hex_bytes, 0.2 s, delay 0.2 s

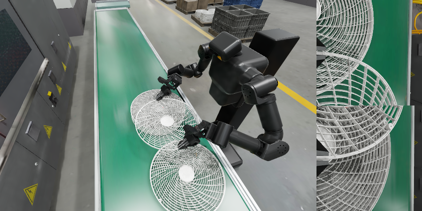R -6 811 860, -66 72 -22, -31 1 95, 7. L 132 810 425, -66 72 -22, -31 0 95, 7. Camera 973, 0 72 69, 100 0 0

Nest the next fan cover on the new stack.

81176E8188237EB7EFFFF7E976E7EC81D7F37DFFFF
